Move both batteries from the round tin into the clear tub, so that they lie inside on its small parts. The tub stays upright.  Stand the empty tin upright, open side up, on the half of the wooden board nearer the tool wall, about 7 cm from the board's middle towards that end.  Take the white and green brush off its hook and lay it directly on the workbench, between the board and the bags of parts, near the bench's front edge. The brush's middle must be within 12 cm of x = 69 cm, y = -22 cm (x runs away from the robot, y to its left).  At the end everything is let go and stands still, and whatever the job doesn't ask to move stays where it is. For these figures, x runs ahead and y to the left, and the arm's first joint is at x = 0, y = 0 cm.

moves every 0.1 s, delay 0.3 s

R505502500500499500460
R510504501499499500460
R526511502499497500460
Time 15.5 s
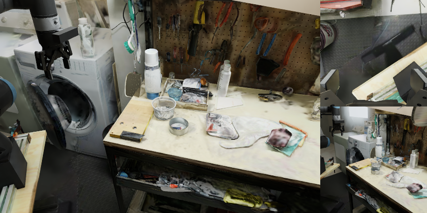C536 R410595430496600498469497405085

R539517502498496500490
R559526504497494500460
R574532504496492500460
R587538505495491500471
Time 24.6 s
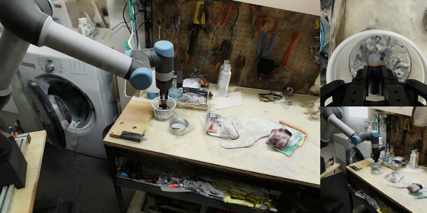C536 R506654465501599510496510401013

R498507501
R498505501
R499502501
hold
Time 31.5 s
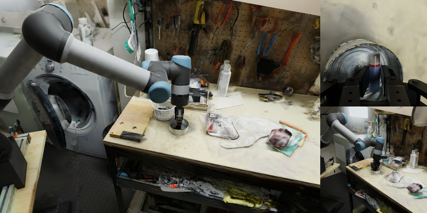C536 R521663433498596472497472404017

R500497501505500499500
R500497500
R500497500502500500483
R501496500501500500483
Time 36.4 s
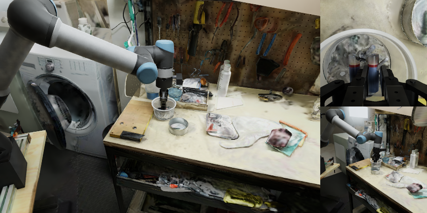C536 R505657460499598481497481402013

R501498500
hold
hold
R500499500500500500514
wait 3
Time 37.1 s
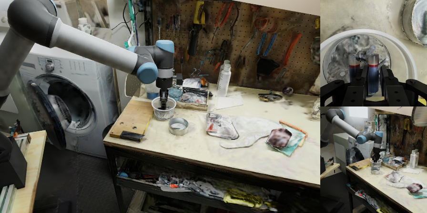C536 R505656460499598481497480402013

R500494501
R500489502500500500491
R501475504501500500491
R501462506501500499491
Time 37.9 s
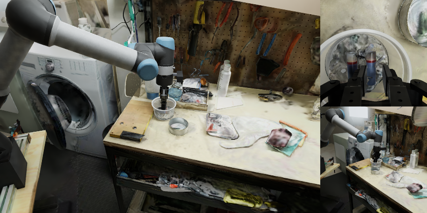C536 R505651460499598481497481402018

R537485443510465502500
R544492430512458503500
R546497425512456503500
R546501425512456503500
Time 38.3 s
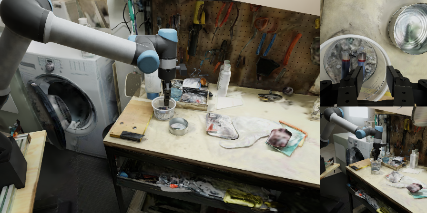C536 R510643454500599485513485402026

R538513437510464502500
R530522449508471502500
R520527466506481501500
R512528479503488501500
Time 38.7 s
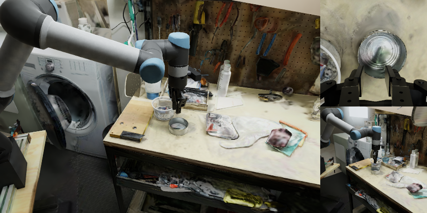C536 R520642439501600494543494410026

R507522489502494501500
R503515495501497500500
R502510498
R501506500
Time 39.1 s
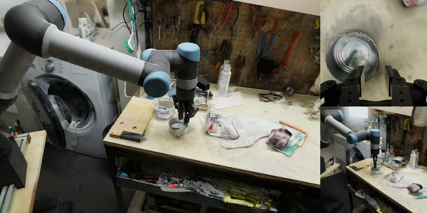C536 R526647429500600499560499420026

R500505500
R499505501
R499505501
R499504501
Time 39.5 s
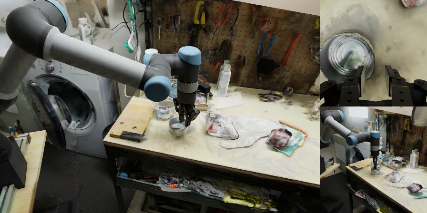C536 R527648428500600500561500421026

R499503500
hold
hold
hold
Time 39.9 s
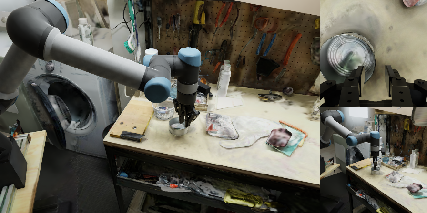C536 R526650428500600500561500421026

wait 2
R502504501
R504509502
R504518502
R504525502
R503526502
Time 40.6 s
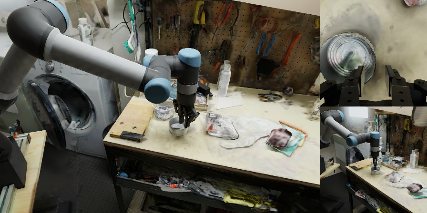C536 R526650428500600500561500421026

R502526502
R501520502
R501513502
R500508502
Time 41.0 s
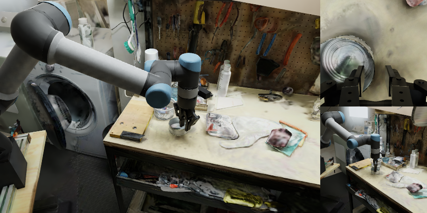C536 R527655428500600500561500421026

R500504502
R500502502500500500474
R500501502500500500474
R500500502500500500474
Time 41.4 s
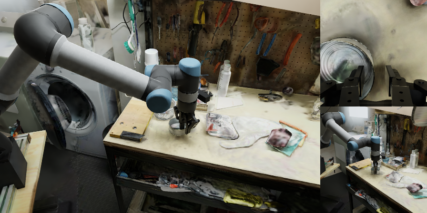C536 R527659428500600500561500421026

hold
R500499501500500500485
hold
hold
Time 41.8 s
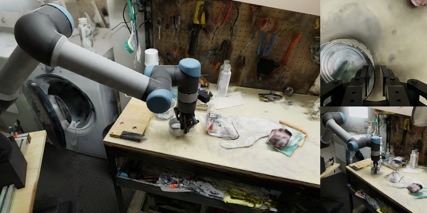C536 R527659428500600500561500421009

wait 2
R500493499
R500487500
R499472499
R498458499
R484457495
R471461491
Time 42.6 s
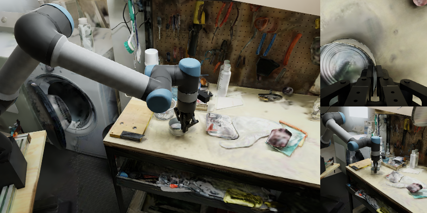C536 R527659429499600500561500421004

R447471489500502499496
R426481488
R410488501500504500496
R400492514500504500496
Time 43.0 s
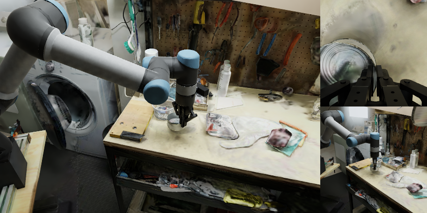C536 R524651428499600500561500421004

R402495537500504499496
R407496556500504499496
R428498574500504499496
R447499587500504499496
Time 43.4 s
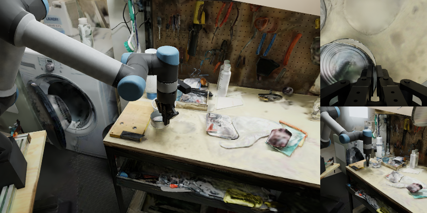C536 R504648428499600500559501419004

R469502584500504499496
R485504578500503499496
R494510557
R499516538
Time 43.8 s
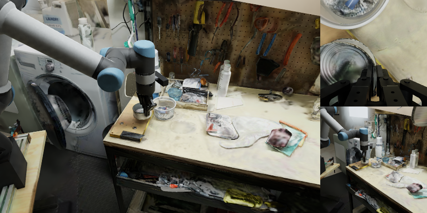C536 R484648446499600500556500417004

R501518522
R501518511
R501513505
R501509502
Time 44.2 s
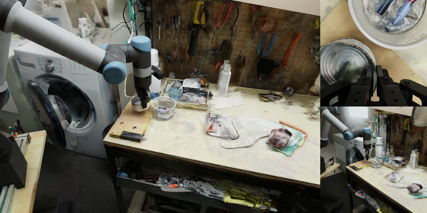C536 R482650458500600500555500416004

R501505501
R500503500
hold
hold
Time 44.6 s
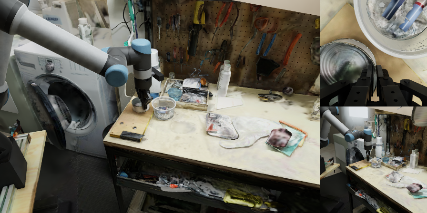C536 R483653460500600500555500416004

hold
R500501500500500500520
R500500500500500500520
R500500500500500500520
R500500500500500500520
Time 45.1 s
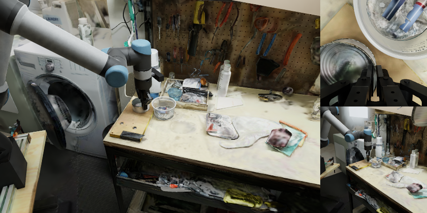C536 R483654460500600500555500416004

R500493500500500500512
R500487500
R499469501
R498451502501500498500
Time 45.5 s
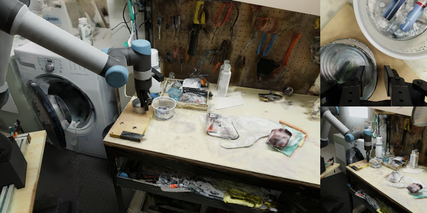C536 R483654460500600500555500416024

R488431512507499490518
R479416521512498482518
R468406530518497474518
R460401536522496468518
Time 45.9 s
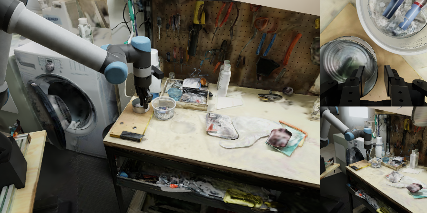C536 R482649461500600500555500416024

R456398540524495465507
R453397542526494463500
R454396545527493460500
R456396547529493457500
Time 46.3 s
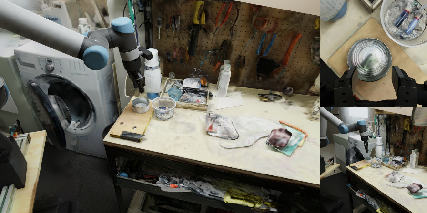C536 R476628467518598513556501417042

R460396552531492453500
R463396555532491450500
R469399557533490448500
R473403558533489447500
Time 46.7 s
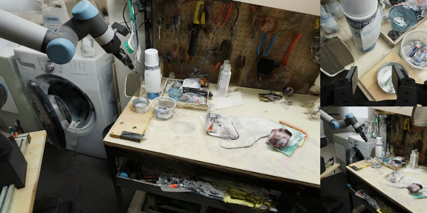C536 R466605477546582536560501420042

R478414553531489451500
R481426548528490455500
R485444538522492464500
R489459529517494473500
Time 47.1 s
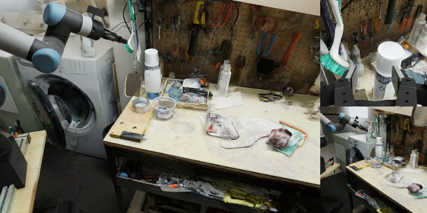C536 R459581491569544557565496424042

R493473519511496482500
R496484511506497489500
R498490506503499494500
R499494503502499497500
